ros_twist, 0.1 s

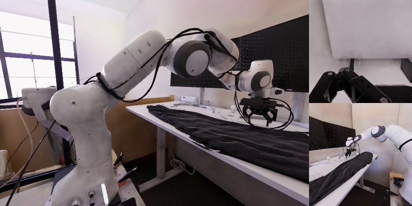R 800 -194 9, 26 3 -97, -10 99 0, 75. Camera -40 -444 242, 53 83 -17, 84 -54 0

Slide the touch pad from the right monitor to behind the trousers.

twist: {linear: {x: -0.001, y: 0.005, z: 0.005}, angular: {x: 0.00, y: 0.00, z: 0.00}}
gripper: {position: 0.075}
